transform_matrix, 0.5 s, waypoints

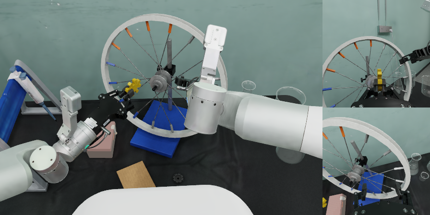R 593 -36 324, 84 2 -54, -9 -98 -17, 65. L 567 138 312, 77 -62 16, -62 -78 -5, 9. Camera -8 4 890, 67 6 -74, 5 -100 -3
right matrix: 0.533 -0.091 0.841 0.593 -0.195 -0.981 0.017 -0.036 0.823 -0.173 -0.540 0.324; gripper: 0.065
left matrix: -0.157 -0.621 0.768 0.567 0.067 -0.783 -0.619 0.138 0.985 -0.046 0.165 0.312; gripper: 0.009

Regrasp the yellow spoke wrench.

right matrix: 0.530 -0.003 0.848 0.565 -0.426 -0.865 0.264 -0.006 0.733 -0.501 -0.460 0.316; gripper: 0.066
left matrix: -0.241 -0.738 0.631 0.544 0.288 -0.675 -0.679 0.116 0.927 0.018 0.376 0.295; gripper: 0.000
